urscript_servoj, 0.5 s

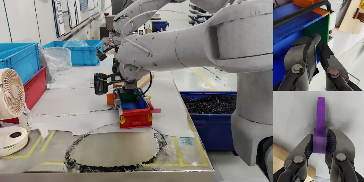R joints 39 -63 -85 -64 51 -22 44, 523 -407 15, 12 5 -99, 35 -94 0, 17. L joints -9 -56 15 -89 -73 20 -26, 467 -29 80, 13 -74 -67, 12 -66 75, 0. Camera 447 791 400, -2 -93 -38, -100 2 0
servoj([0.6806, -1.1045, -1.4905, -1.1221, 0.8826, -0.3899, 0.7724]) # right
rq_move(219) # right
servoj([-0.1584, -0.9834, 0.2617, -1.5476, -1.2657, 0.3564, -0.4618]) # left
rq_move(255) # left

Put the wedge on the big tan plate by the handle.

servoj([0.8290, -1.0786, -1.5093, -1.2419, 0.9009, -0.3434, 0.7900]) # right
rq_move(255) # right
